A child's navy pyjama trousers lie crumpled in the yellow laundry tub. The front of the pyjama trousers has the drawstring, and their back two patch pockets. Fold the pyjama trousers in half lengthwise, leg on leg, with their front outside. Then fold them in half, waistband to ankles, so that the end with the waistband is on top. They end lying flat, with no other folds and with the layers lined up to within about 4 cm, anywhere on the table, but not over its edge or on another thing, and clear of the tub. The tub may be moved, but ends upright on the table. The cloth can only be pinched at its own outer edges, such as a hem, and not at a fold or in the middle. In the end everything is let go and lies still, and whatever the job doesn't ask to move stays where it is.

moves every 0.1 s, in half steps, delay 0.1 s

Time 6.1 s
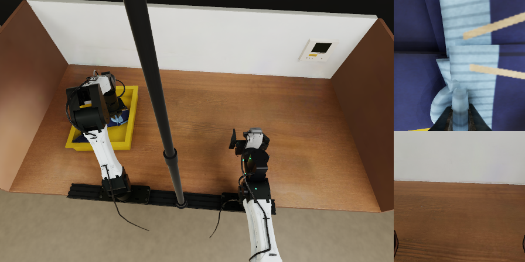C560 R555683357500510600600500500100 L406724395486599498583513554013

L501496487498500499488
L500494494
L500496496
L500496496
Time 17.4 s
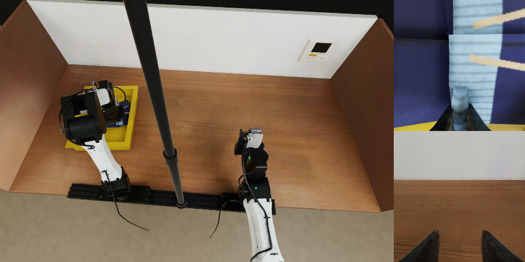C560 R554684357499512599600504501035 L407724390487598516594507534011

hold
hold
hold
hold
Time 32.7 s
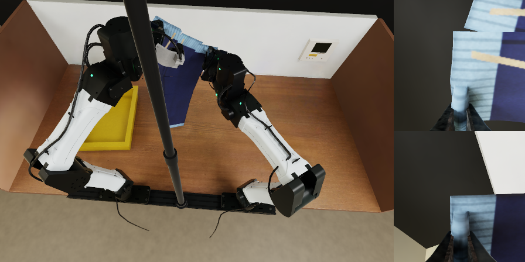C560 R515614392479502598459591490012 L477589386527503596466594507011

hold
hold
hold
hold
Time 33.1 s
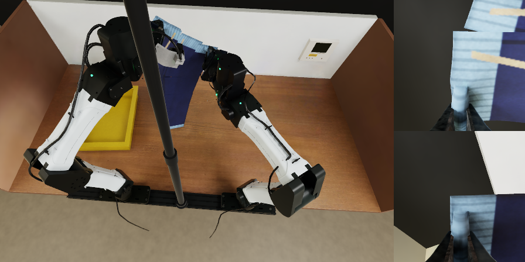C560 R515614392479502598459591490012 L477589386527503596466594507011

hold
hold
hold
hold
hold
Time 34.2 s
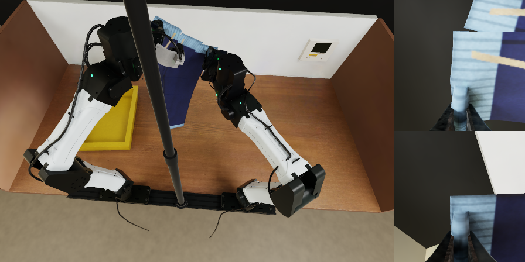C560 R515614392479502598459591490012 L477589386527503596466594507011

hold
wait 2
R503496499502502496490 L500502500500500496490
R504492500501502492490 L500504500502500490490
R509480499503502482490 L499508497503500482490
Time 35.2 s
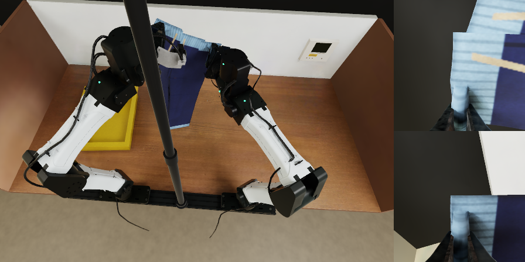C560 R518609391481503598470595492012 L478591386527494596481598511011

R516446504511500444490 L499528487504500445490
R508452506509498443490 L502530490503500447490
R506458507509498443490 L503528493502500449490
R501454507509500443490 L507528494502500449490
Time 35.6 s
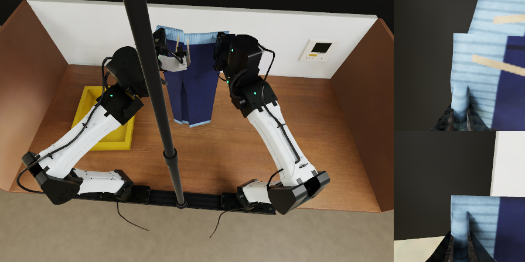C560 R522599390482502598493600496012 L479595385523481595511598517011

R498452506510500441490 L509528495503500447490
R498450506510500441490 L511530494502500444490
R498450504510502439490 L516534498501500446490
R498458504510502446490 L518538503500498454490
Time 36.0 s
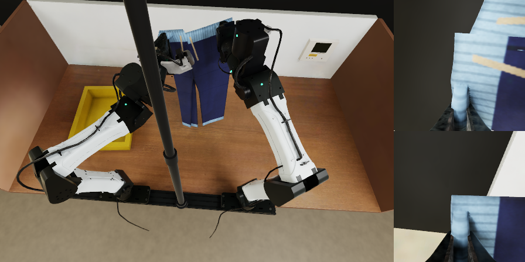C560 R522590390482503598520598500012 L481597383516468593541588523011

R496466505509502452490 L518542508496498464490
R497478507505502463490 L514536508495498476490
R496488509504502471490 L508526506496498483490
R496496509502502479490 L507516503498500490524
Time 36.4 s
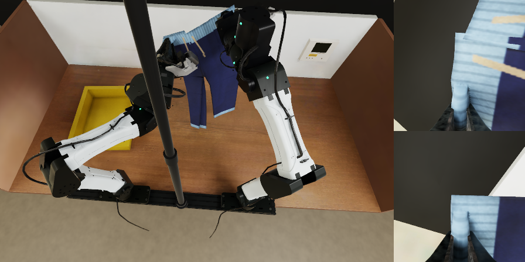C560 R523583389482502598539592505012 L483601384509464593558578525011

R494504508499502487490 L507514503497500497524
R494506508498502490490 L509512504496500500517
R496504509499502493490 L510514502
R496504509500502494490 L512512503
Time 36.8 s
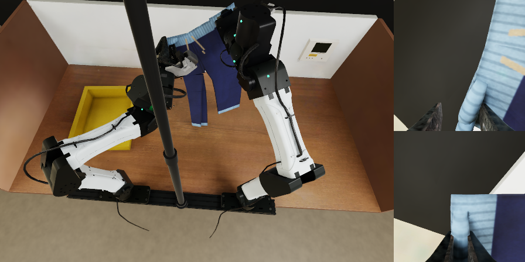C560 R523583389482502598543590506012 L483601384506464593561575525034

R496504509500502496490 L509510504
R497504507 L506510496
R498502506 L502510486
L496514472500504496500
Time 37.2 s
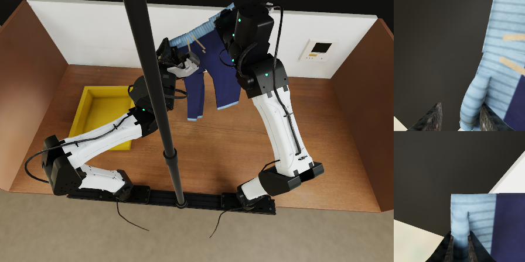C560 R523584391483504599546589504012 L485604383508466594561576523034

R499496497 L487512460500504489500
R497496497 L473508452499512471500
R499496497 L465508450497520455500
L457510462491532429500
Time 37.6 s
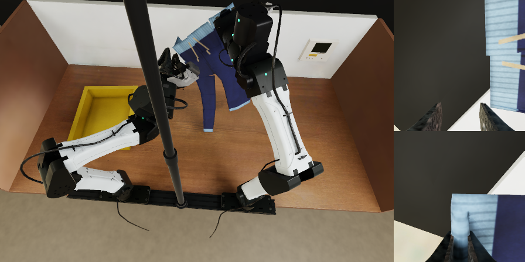C560 R522584391484503599546589505012 L484608378510467594566573519034

L456512475485542407500
L459512485481548392500
L461508490479552385500
L463508491474552381500
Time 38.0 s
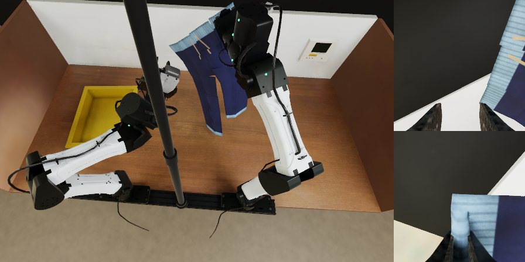C560 R522584391484503599546589505012 L478612374514471595591541500034

L465508492472552377500
L467508490469550374500
L469508491465550372500
L472510490460546373500
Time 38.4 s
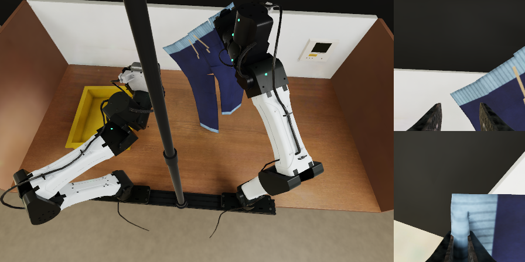C560 R522584391484503599546589505012 L471615373518478596596484478034

L474508489457544371500
L473502486452540362500
L468492484448536352500
L468480482448528350500
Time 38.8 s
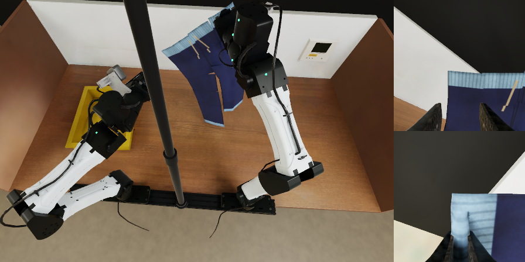C560 R522584391484503599546589505012 L464623373524495597558421481034

L472470479450524351500
L481468479456520368500
L484468480462518384500
L493466480474514413500
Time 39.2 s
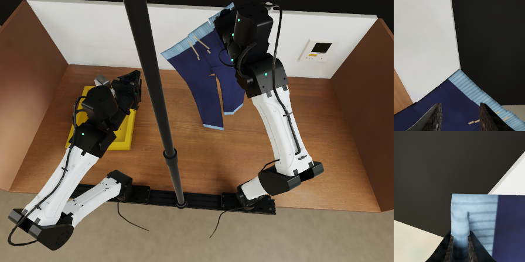C560 R522584391484503599546589505012 L459624372527504596503400504034

L498464480482512434500
L501462481494510458500
L500460485502506475500
L500462485507504488500
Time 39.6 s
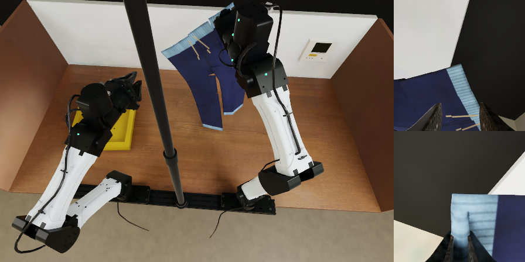C560 R522584391484503599546589505012 L458624371532508594472405517034

L497462486509502493500
L495462487509502495500
L495462487510502498500
L496468490507502499500
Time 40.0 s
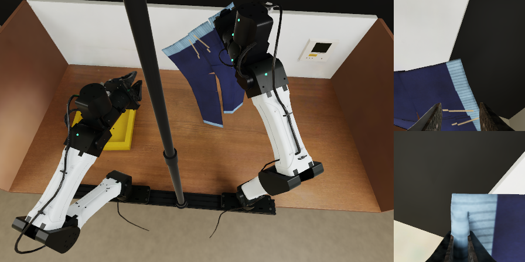C560 R522584391484503599545589505012 L458622370534505594468407517034

L499482493
L499494497
hold
hold
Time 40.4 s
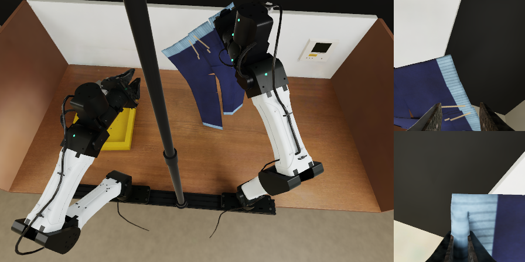C560 R522584391484503599545589505012 L458620370534504594468407515034

hold
hold
hold
hold
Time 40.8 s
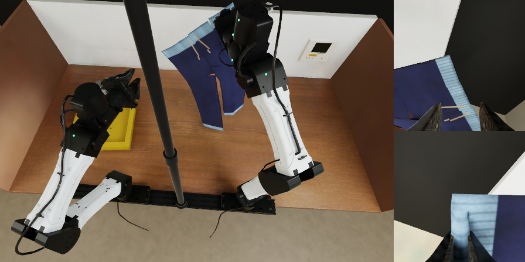C560 R522584391484503599545589505012 L458619369534504594468406515034

hold
hold
hold
hold
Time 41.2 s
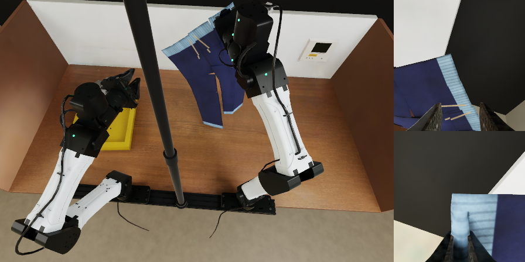C560 R522584391484503599545589505012 L458619369534504594469406515034

hold
hold
hold
hold
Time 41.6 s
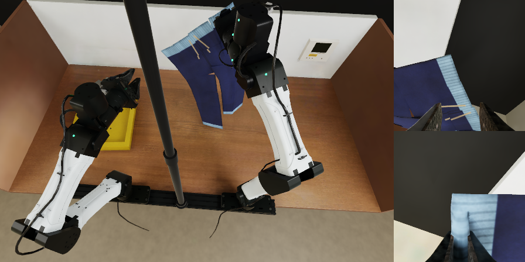C560 R522584391484503599545589505012 L458619369534504594469406515034

hold
hold
hold
hold
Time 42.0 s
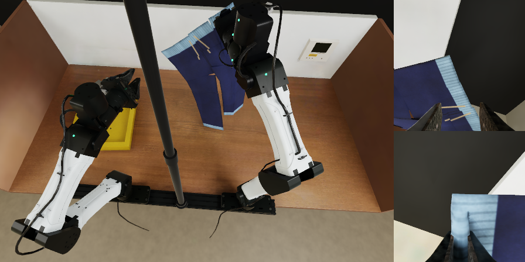C560 R522584391484503599545589505012 L458619369534504594469406515034

hold
hold
hold
hold
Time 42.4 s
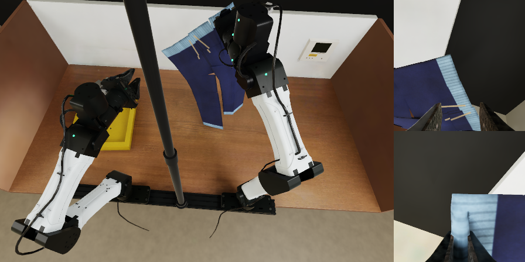C560 R522584391484503599545589505012 L458619369534504594469406515034

hold
hold
hold
hold
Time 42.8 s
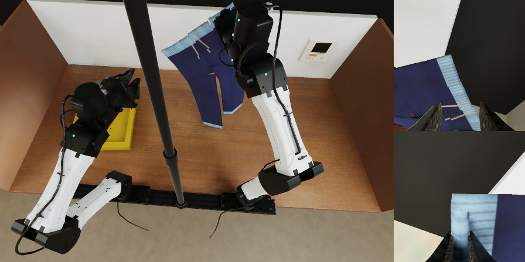C560 R522584391484503599545589505012 L458619369534504594469406515034

hold
hold
hold
hold
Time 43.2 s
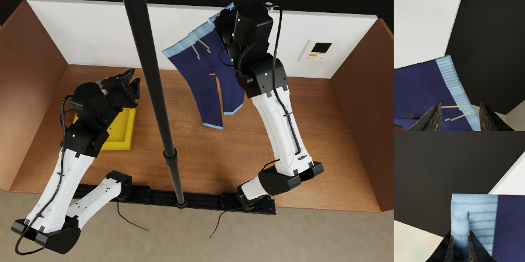C560 R522584391484503599545589505012 L458619369534504594469406515034

hold
hold
hold
hold
hold
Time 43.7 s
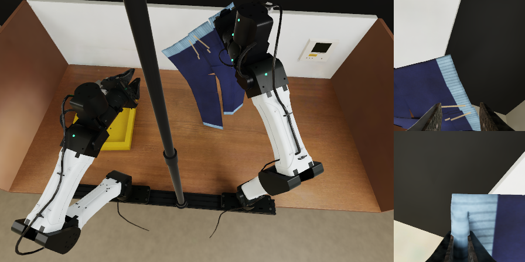C560 R522584391484503599545589505012 L458619369534504594469406515034

hold
hold
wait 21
L510502513501500498500
L520504526502500496500
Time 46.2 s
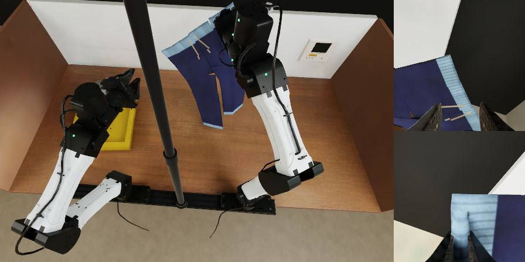C560 R522584391484503599545589505012 L458619370534504594469406515034

L545510554503498493500
L567522574501498487500
L577540589497496486500
L577558595492492488500
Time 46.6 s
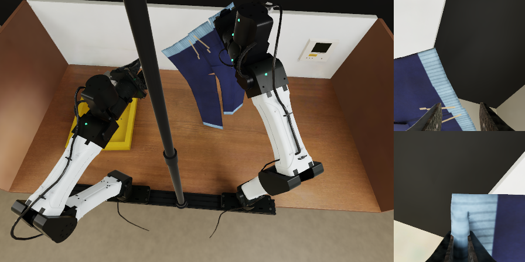C560 R522584391484503599545589505012 L466615379535495593463407508034

L567556589491492490500
L555548580491494490500
L537522566495494491500
L529500556499498491500
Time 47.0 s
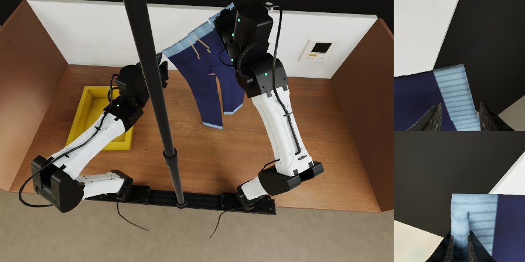C560 R522584391484503599545589505012 L477625396532498595460409512034

L522482540503500493500
L516480529505500493500
L512484518504502495500
L508486512
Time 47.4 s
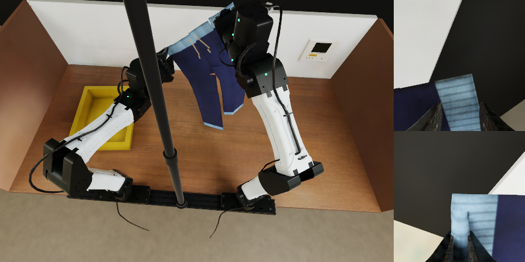C560 R522584391484503599545589505012 L481625403531498595459410512034

L504488506
L502488501
L503488499
L503488499
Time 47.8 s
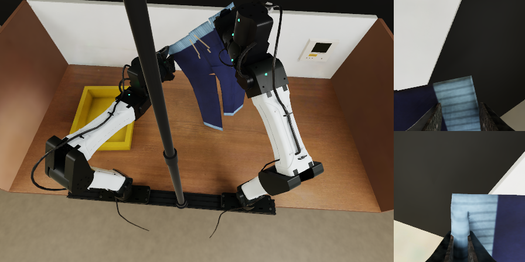C560 R522584391484503599545589505012 L481625404531498595459410511034

L503492499
L503494499
hold
hold
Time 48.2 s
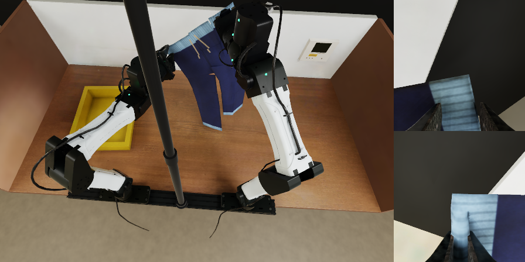C560 R522584391484503599545589505012 L481624404531496595457410511034

hold
hold
hold
hold
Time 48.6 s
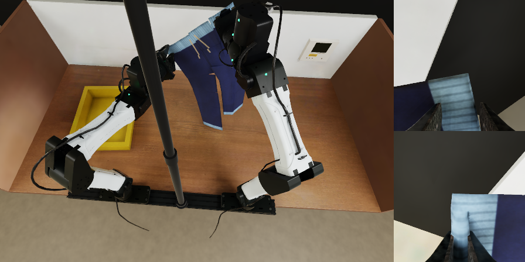C560 R522584391484503599545589505012 L481623404532496595457410511034

hold
hold
hold
hold
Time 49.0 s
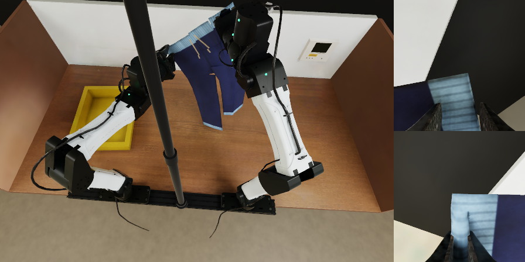C560 R522584391484503599545589505012 L481623404532496595457410511034

hold
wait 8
L500500500500498500465
L500500500500500500465
L499502502500500500489
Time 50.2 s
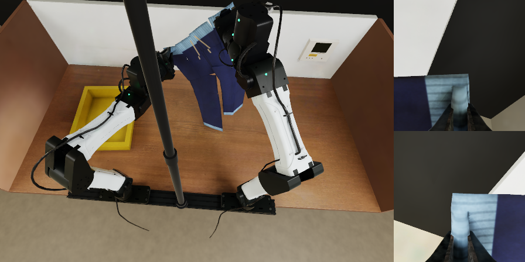C560 R522584391484503599545589505012 L481623404532496595457410510012

L500504500500500500490
L500504500497500501490
L499506502
L500506500
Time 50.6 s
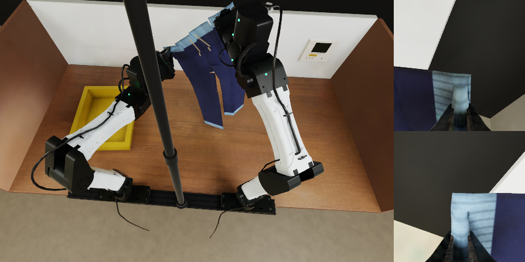C560 R522584391484503599545589505012 L481623404532496595457410510011

hold
hold
hold
hold
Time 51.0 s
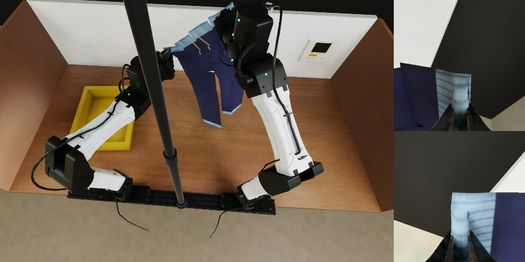C560 R522584391484503599545589505012 L481623404532497595457410511011

hold
hold
hold
hold
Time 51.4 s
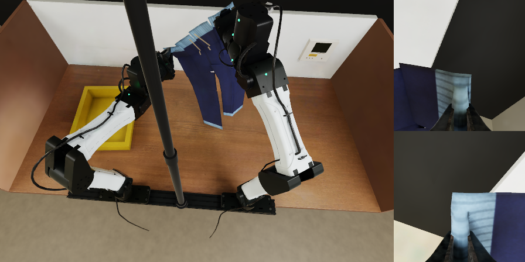C560 R522584391484503599545589505012 L481624404532497595457410511011

hold
hold
hold
hold
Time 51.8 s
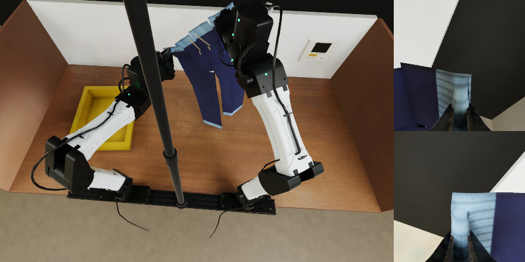C560 R522584391484503599545589505012 L481624404532497595457410511011

hold
hold
hold
hold
hold
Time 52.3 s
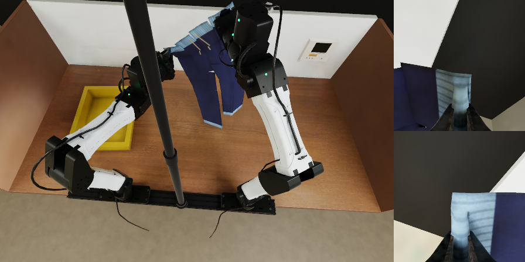C560 R522584391484503599545589505012 L481624404532497595457410511011

hold
hold
hold
hold
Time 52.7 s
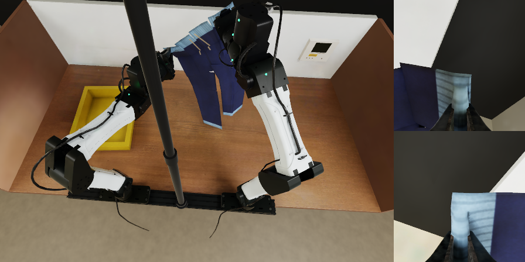C560 R522584391484503599545589505012 L481624404532497595457410511011

hold
R498502499 L497494497502498501490
R501504498501500503490 L494488493503498503490
R503510493501500509490 L487476484505498509490
R503518488499498513490 L481462473509498515490
R504528484499498519490 L471438460515496521490
